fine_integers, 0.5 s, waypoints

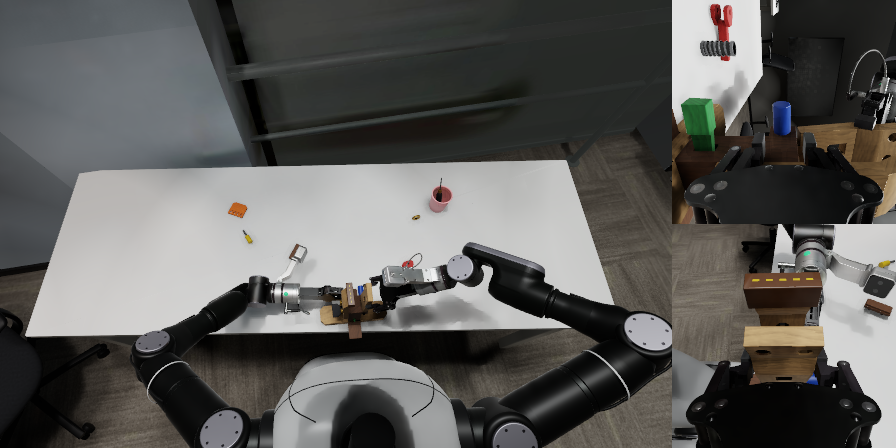R 305 -49 197, -3 82 -57, 100 3 -1, 48. L 336 9 110, -7 -100 0, 0 0 100, 31. Camera 59 29 1159, 43 0 -90, -5 -100 -2
30535,-4941,19724,-16141,-16504,-8404,4782,33566,936,11025,15720,-486,-563,3105

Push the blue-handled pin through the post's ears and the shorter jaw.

30591,-5202,19649,-15955,-16334,-8597,452,33751,1790,10814,15806,-469,-522,3236
